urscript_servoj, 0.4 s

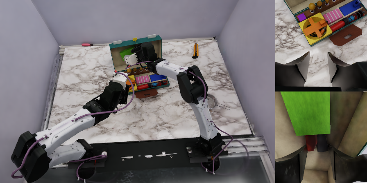R joints 30 136 103 11 3 -94, 603 -9 119, 82 41 -40, 32 25 91, 51. L joints -44 65 40 -7 -21 -13, 279 110 149, 81 -29 -51, -34 -94 0, 42. Camera -127 40 890, 48 -1 -88, -5 -100 -2
servoj([0.5256, 2.3746, 1.7914, 0.1869, 0.0607, -1.6437]) # right
rq_move(110) # right
servoj([-0.7765, 1.1413, 0.6963, -0.1291, -0.3661, -0.2247]) # left
rq_move(136) # left

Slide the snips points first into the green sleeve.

servoj([0.5570, 2.4160, 1.8300, 0.1821, 0.0836, -1.6980]) # right
rq_move(226) # right
